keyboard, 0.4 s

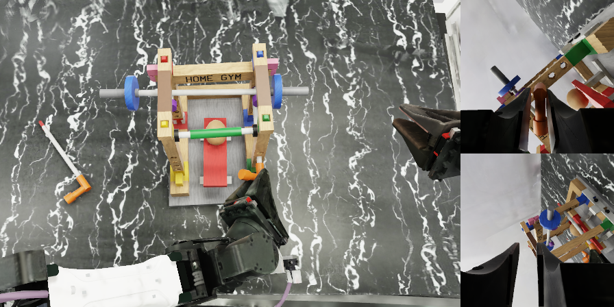R 264 517 244, -29 47 84, -5 87 -50, 19. L 63 679 195, 48 44 76, -64 77 -4, 14. Camera 803, 2 94 34, 100 -2 0

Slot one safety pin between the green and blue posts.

R> x1 L> x14
